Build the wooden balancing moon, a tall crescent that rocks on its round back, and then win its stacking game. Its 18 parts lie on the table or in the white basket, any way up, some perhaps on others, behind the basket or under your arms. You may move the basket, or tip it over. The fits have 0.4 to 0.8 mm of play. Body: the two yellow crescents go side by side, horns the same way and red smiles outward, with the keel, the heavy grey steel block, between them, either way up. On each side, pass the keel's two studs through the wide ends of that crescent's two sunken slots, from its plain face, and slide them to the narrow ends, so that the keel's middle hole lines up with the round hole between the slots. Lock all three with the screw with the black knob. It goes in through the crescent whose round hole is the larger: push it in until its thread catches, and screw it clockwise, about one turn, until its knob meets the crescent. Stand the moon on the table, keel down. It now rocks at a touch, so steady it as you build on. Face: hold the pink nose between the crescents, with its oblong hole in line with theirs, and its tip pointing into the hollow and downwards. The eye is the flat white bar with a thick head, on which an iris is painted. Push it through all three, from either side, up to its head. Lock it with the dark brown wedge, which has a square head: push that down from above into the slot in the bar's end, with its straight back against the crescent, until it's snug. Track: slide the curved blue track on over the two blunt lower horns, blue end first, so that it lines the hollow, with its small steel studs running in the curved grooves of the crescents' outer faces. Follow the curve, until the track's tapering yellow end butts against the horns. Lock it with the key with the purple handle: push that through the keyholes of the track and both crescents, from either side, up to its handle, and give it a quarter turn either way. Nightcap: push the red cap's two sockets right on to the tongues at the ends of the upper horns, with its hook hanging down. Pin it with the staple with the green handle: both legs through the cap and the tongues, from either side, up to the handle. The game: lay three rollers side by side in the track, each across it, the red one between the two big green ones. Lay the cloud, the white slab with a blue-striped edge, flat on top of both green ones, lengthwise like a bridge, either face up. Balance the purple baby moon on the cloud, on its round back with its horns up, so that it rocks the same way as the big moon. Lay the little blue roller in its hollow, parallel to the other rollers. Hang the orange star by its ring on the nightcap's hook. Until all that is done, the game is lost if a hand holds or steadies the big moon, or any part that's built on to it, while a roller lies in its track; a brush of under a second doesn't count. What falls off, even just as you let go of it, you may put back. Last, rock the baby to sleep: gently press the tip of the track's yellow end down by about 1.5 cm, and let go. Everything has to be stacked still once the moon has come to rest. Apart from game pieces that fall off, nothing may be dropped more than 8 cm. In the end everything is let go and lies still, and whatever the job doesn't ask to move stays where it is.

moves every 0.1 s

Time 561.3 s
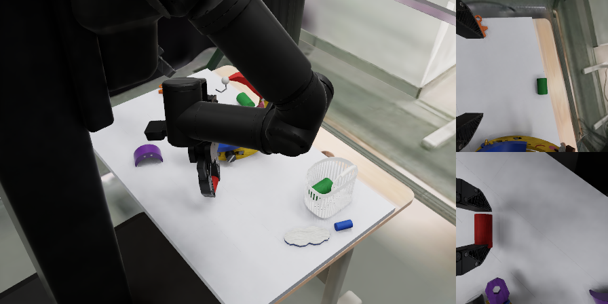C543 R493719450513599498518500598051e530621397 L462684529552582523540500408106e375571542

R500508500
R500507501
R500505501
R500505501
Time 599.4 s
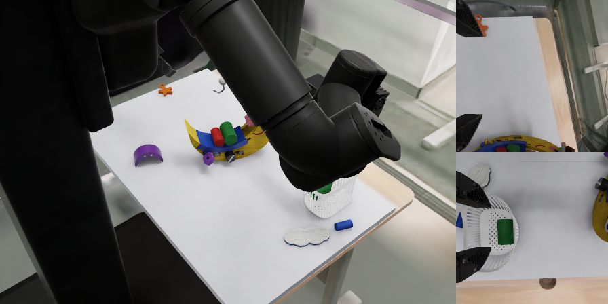C543 R563699447491599511579500561063e535609364 L462684529552582522540500408108e372572540

R503501501
hold
hold
hold
R500506501
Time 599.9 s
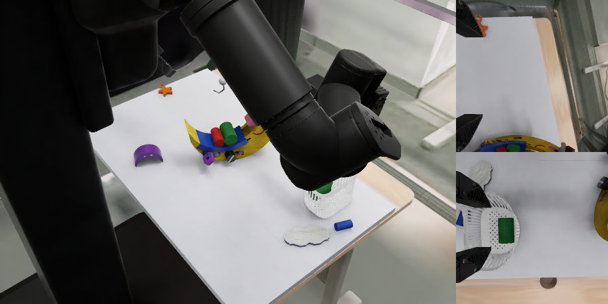C543 R564699447492599510579500562063e535609365 L462684529552582522540500408108e372572540

R499512503500499500500
R498519503
R498522502
R497524502
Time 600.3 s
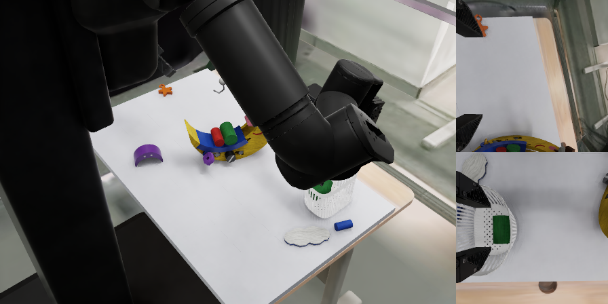C543 R563707448492599511578499562063e534612368 L462684529552582522540500408108e372572540

R497524502
R498515501
R499513500
R500514502
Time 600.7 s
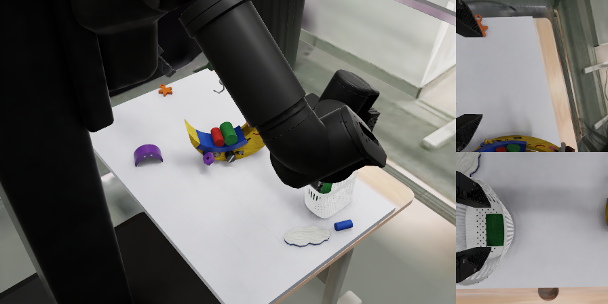C543 R563714449492599511578500562062e533614371 L462684529552582522540500408108e372572540

R498514501
R498511501
R497510501
R497509501
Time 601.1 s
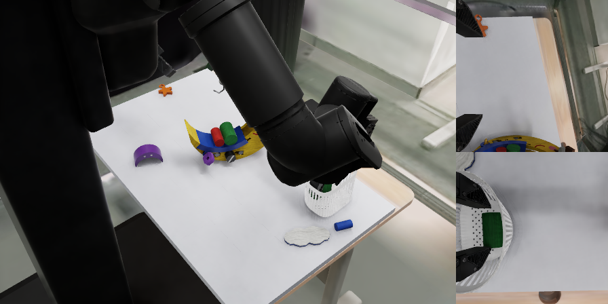C543 R563718449493599510578499562061e532616373 L462684529552582522540500408108e372572540

R496509501
R496509501
R495509501
R497506500
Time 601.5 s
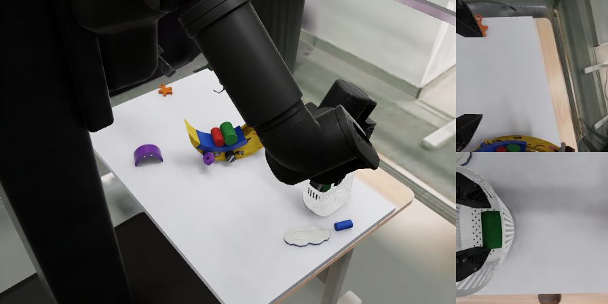C543 R563720450493599511578499562061e531617374 L462684529552582522540500408108e372572540

R496505500
R495505500
R495503499
R497501499
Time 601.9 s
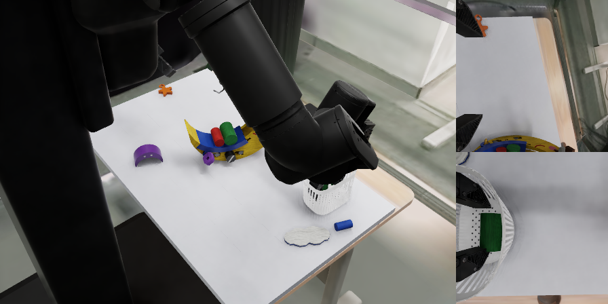C543 R563721450493599511578499562061e531617375 L462684529552582522540500408108e372572540

R497501499
R497501499
R497501499
R497501499
R498501499
R499501499
R499501499
R499501499
R499501499
R499501499
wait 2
R499501499500500500460
R499501499500500500460
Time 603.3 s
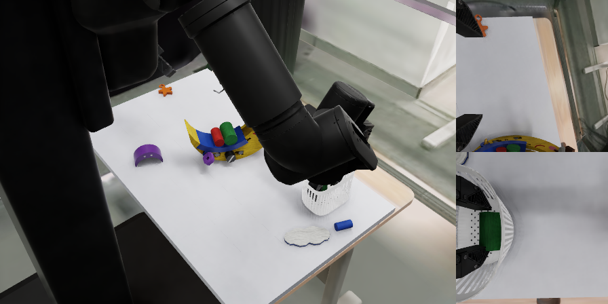C543 R562721450492599510578500562056e531617374 L462684529552582522540500408108e372572540

R501500500500500500460
R501500500500500500460
R501500500500500500460
R500500500
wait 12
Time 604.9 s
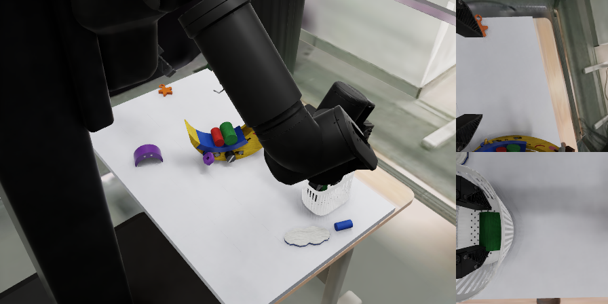C543 R562721450492599510578500562056e531617374 L462684529552582522540500408108e372572540

R501488499
R502477498
R507469499
R508467499
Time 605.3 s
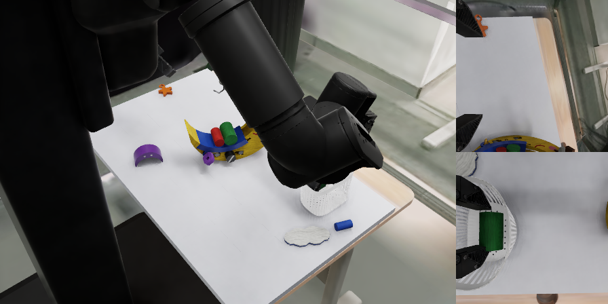C543 R561713448491599510578501563056e532614370 L462684529552582522540500408108e372572540

R506462500
R505457501
R497461503501498499490
R489467503501497498490
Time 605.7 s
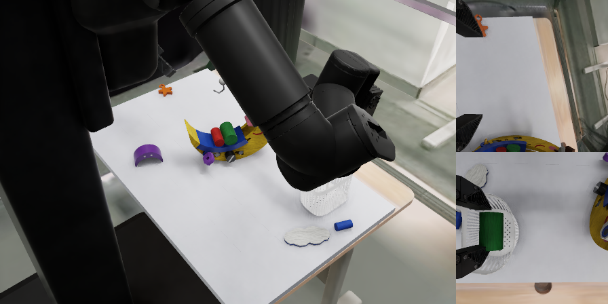C543 R560700448491599510578501563056e534611366 L462684529552582522540500408108e372572540

R477482502501496498490
R469493501501495499490
R464499500500495500490
R465499500500495499490
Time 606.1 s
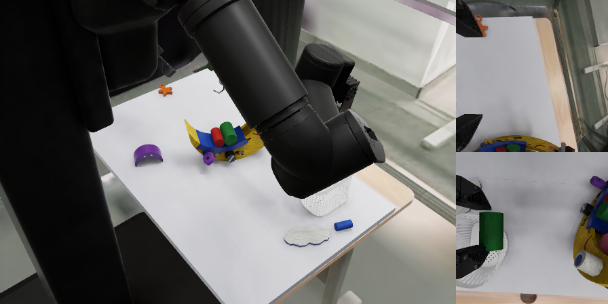C543 R547695448492599510573499568056e532611362 L462684529552582522540500408108e372572540

R464500501501494500490
R462501502501494500490
R478500502501497499490
R476503502501497500490
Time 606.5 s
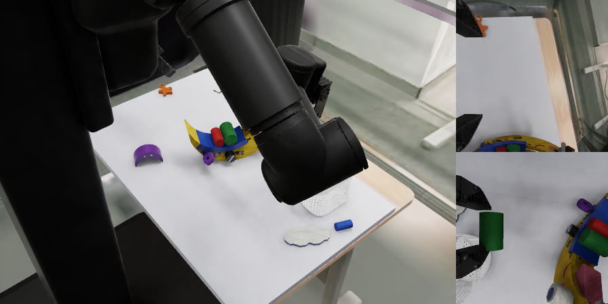C543 R535696448492599510569499572056e529612361 L462684529552582522540500408108e372572540

R474506502501496499490
R463509502500494500490
R465511502500495500490
R465513502501495500490
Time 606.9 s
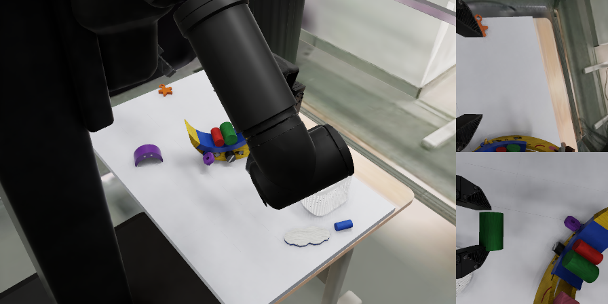C543 R521700449492599510564498577056e525615362 L462684529552582522540500408108e372572540

R467515501501495500490
R480510500500497500490
R481510501500497500490
R477514503501496499490
